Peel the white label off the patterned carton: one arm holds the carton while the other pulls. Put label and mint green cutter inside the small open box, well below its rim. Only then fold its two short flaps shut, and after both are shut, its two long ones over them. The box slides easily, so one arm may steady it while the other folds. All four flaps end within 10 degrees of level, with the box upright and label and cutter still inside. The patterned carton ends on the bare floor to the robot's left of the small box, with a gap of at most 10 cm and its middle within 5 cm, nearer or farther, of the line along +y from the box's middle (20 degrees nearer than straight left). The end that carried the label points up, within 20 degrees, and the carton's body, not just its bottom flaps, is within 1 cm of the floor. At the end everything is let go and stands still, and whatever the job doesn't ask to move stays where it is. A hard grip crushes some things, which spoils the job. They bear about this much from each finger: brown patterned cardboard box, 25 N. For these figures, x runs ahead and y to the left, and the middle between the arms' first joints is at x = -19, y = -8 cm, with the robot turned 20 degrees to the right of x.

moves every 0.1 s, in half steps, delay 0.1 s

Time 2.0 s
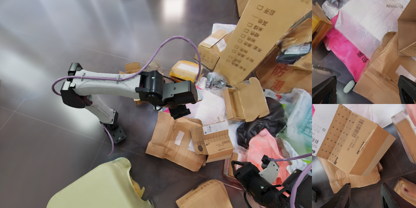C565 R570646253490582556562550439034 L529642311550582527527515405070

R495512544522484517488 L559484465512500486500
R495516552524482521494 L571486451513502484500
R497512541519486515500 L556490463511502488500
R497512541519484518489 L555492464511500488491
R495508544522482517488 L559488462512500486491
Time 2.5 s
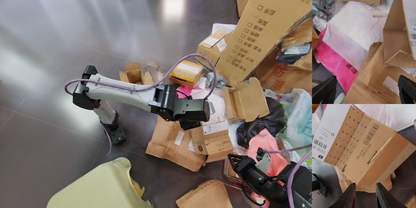C565 R569650260477575562560561449018 L538644302554579529523519405065

R494510549523482520493 L567488453512502486495
R497504541522484514500 L554490462511502488500
R498494539521486512489 L548492472509500489500
R497486537522486510489 L540488479509500489500
R497488537521488509500 L542486477508500488500
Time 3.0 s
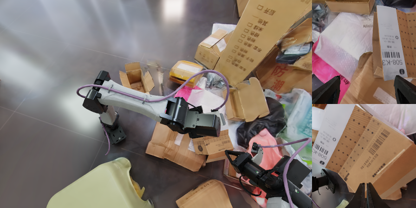C565 R569655267465566566557571458000 L548645293558575531520523405061

R496492531518488509500 L536488478507500490500
R494492527516490508500 L531488482507500493500
R496490524514490507500 L528488487507500493500
R496488521513492506500 L525488488507500493500
R497490519513492506500 L521490490506500494500
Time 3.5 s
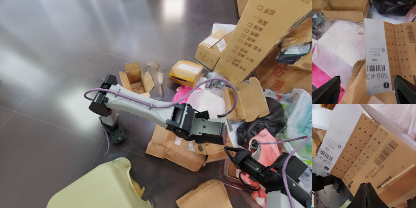C565 R569656270461562568555575463000 L552646290560574531519525405061

R497490519513492506500 L524490489506500494500
R496492521513492506500 L524490489506500494500
R496490517511492505500 L519490493506500494500
R496488514509492504500 L515490496506500494500
R495486511509494501500 L510488499506498494500
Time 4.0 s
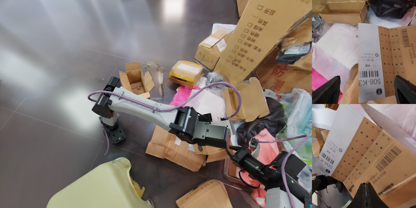C565 R569656272458559569553577466000 L554646288561573531518525405061

R493488510508494503500 L510488499506498494500
R493490507506494502500 L510490499505498496500
R493490507506494502500 L509490501503498495500
R494492506505496503500 L509492501
R495496504 L504494501
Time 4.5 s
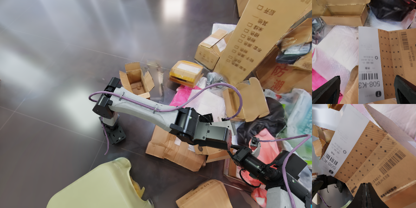C565 R569655273457557570554578469000 L555645288562571532519526405061

R494500501 L503496499
R497500501
hold
hold
hold
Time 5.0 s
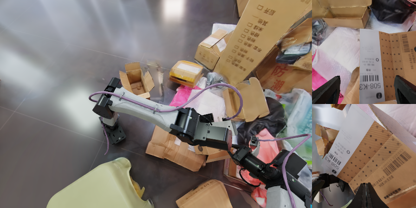C565 R569654273456556570553579470000 L555644288562571533520527406061

hold
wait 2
R491514518 L513514506500502500495
R484526535 L526524512498502499495
R485526533 L524526511
R491536525 L526534515
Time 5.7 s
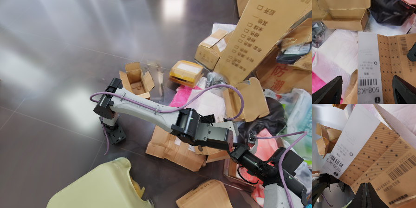C565 R565656277454555569554580472000 L559645288564569533519527406056

R502538516496504499500 L525540517
R504536512 L522540514
R506538506 L517544511497502505500
R506540499497504498500 L511540509495504504500
R506538494497506498500 L507538507495504504500
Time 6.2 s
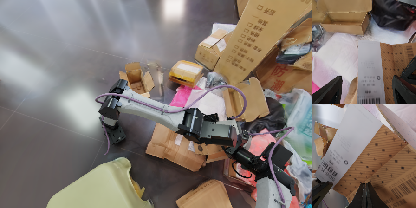C565 R565660279454555570554580473000 L563649290565569533519526406056

R509532494497506498500 L503530507497502505500
R507526493495506497500 L499530504
R507524490494506498500 L495534504497502505500
R505524489491506499500 L495532504497502505500
R505524489490506501500 L492534504497502505500
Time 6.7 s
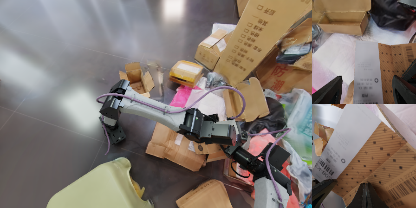C565 R565661280454554571555580475000 L563652291565569532519526405056

R505522489490506501500 L494530506
R503522488490506501500 L494528506
R503522488490504501500 L494520506
R501518488491504499500 L494512506
R499518490490502501500 L494512506
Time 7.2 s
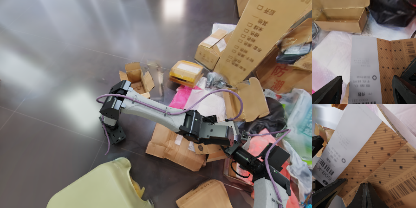C565 R565661280455553572554580475000 L563654291565569532519526405056

R499516490490502501500 L493514507
R501518491490502501500 L493514507
R501518491490502501500 L492510504
R500518493490502501500 L494502501
R500518493490502501500 L497496498
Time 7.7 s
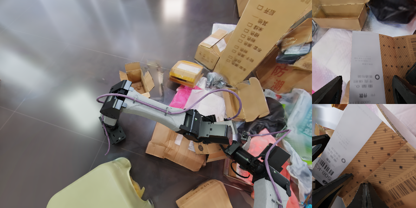C565 R565661280455553572555580475000 L563657291563571531518526405056

R501518491490502501500 L498494499
R501518491490502501500 L497494501
R501518491490502501500 L497492501
R501518491490502501500 L497492501
R501518491490502501500 L499492502
R501518491490502501500 L499494502
R501518491490502501500 L499496502
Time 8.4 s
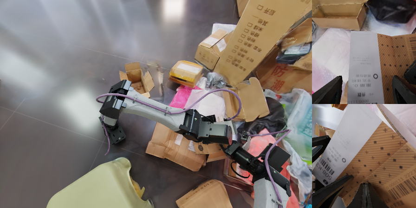C565 R565661280455553572555580475000 L563656291564571531518525405056

R501518491490502501500
R501518491490502501500
R501518491490502501500
R501518491490502501500
R500518493490502501500 L499504502
R500518493490502501500 L498506503
R501518491490502501500 L501504503
R501518491490502501500
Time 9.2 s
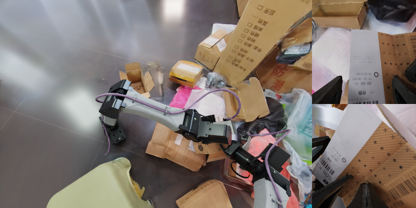C565 R565661280455553572555580475000 L562657292563571531518525405056

R501518491490502501500 L503498502501500498495
R501518491490502501500 L503498502501500498495
R501518491490502501500 L504498501500500500494
R501518491490502501500 L502498501500500500494
R501518491490502501500 L502498501498500499494
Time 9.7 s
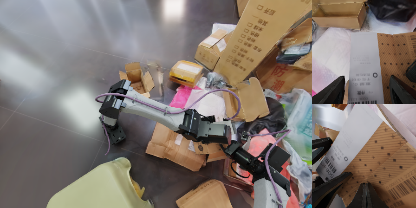C565 R565661280455553572555580475000 L562657292563571531518525405047

R501518491490502501500 L503498499498500499494
R500518493492502502500 L503498499500500500494
R500518493490502501500 L501498498500500500494
R500518493490502501500 L501498498500500500494
R501518491490502501500 L501498498500500500494
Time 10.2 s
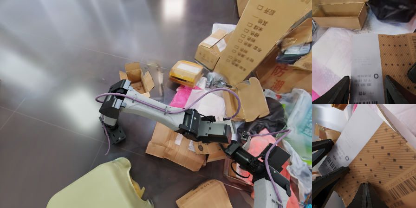C565 R565661280455553572555580475000 L562657292563571531518525405038

R501518491492502502500 L499500497500500500494
R501518491492502502500 L501500496500500500495
R500518493492502502500 L499500497500500500495
R500518493492502502500 L504498491485500497507
R500518493492502502500 L506496487471502493500
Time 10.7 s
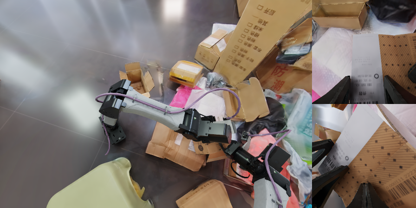C565 R566661280455553572555580475000 L562657292563571531518525405037

R500518493492502502500 L506492484461500491500
R498518492492502502500 L506488484454500489500
R498516492492500502500 L504482483452500485500
R498516492492500502500 L505478482451500484500
R497516493492500502500 L505472482450498481500
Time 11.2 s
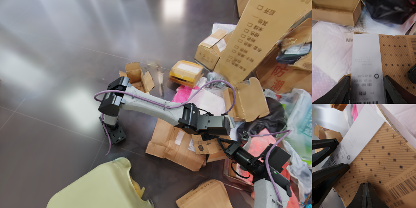C565 R566661279456553572554580474000 L562659293564575516522502402037

R497516493492500502500 L506466480450498481500
R498516492492500502500 L506462480451500480500
R500516493493500500500 L509456479449500478500
R500516493493500500500 L509454479448500477500
R500518493491500499500 L509452479448500477500
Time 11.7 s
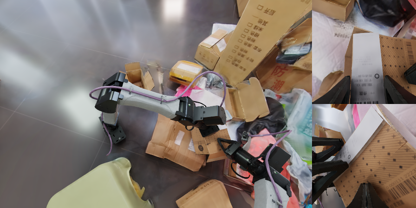C565 R566661279455553572554580474000 L562659293566575502525480405038

R500518493491500499500 L504456486451496480500
R500518493491502499500 L503458492454494482500
R500518493491502499500 L501448498463496483500
R502518494491502499500 L501440506474498485500
R502518494491502499500 L504432512482500483500
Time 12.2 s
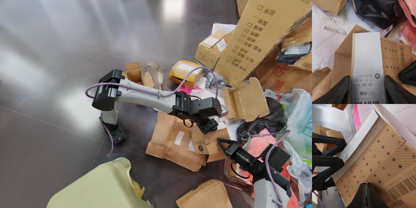C565 R565661279455553572554580474000 L561659294568572490528461412039

R502518494491502499500 L506426521489500483500
R504518493491502499500 L507432519492498483500
R504518493491502499500 L506434516495498482507
R503516495492502497500 L508438513497498483500
R502516497494500498500 L508440513497496483500
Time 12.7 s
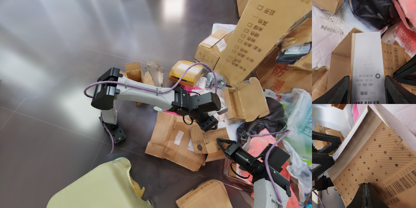C565 R565661279455553571553580474000 L561657294568571485527457414039

R505516496494502498500 L510444514498496484500
R505514496494502498500 L510444514498496484500
R505516496494502498500 L508448513498496484500
R504514498494500498500 L507460514501496488500
R505516496494502498500 L507476514503496492500
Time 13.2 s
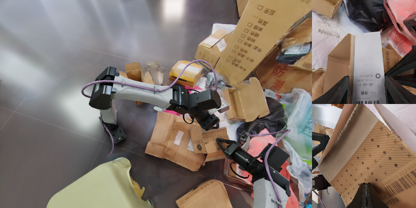C565 R565661279455554571554580473000 L562648297574566486525453415036

R502514497 L505512496502500501507
R502514497 L501552484502504511500
R502514497 L497562483502504516500
R502514497 L496558485502504516507
R501514498 L495548489501504513500
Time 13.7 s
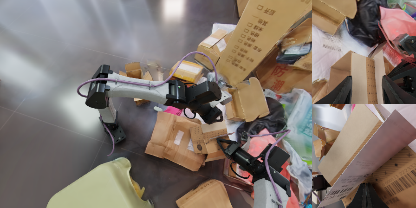C565 R565661279455554571554580473000 L563647297575564487525453415031

R501514498 L495526497500502507500
R502514497 L496510499501502503508
R502514497
R502514497
R501514498
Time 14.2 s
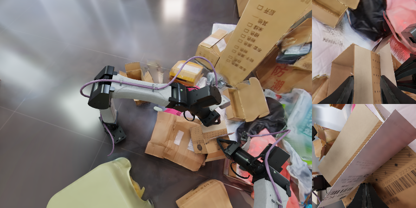C565 R565661279455554571554580473000 L563649297574566487526455415029

R501514498
R501514498 L499494487508504510500
R502514497 L502490475517508521500
R502514497 L505482463524510528500
R502512497 L504478462528512530500
R501512498 L492496468530510534500
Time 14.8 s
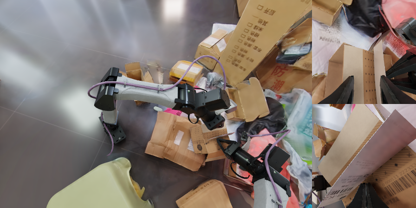C565 R565661279455554571554580473000 L566645290566574488523465409029

R501512498 L484512477529508536500
R502514497 L481522485526504534500
R502514497 L479522491523502530500
R502514497 L482516495519502525500
R499512497 L483510496517502518500
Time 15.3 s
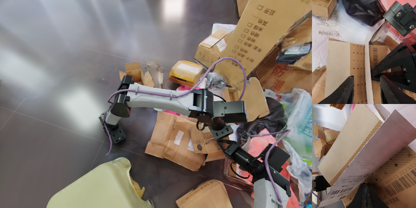C565 R565661279455554571554580473000 L566647285554584495523480405029

R501514498 L487508494516502515500
R501514498 L488508492514502514500
R502512497 L494508491514502514500
R502512497 L492506497509500511500
R502512497 L492504504509498508500
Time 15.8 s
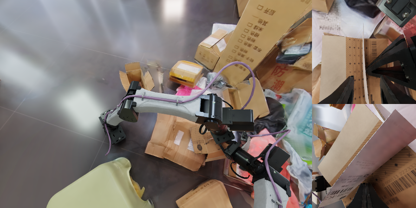C565 R565661279455554571554580473000 L565649281547588499521487403029

R501514498 L490502508507498504500
R501514498 L496498507506498502500
R502514497 L499496504
R502512497 L499496504
R501512496 L501496503
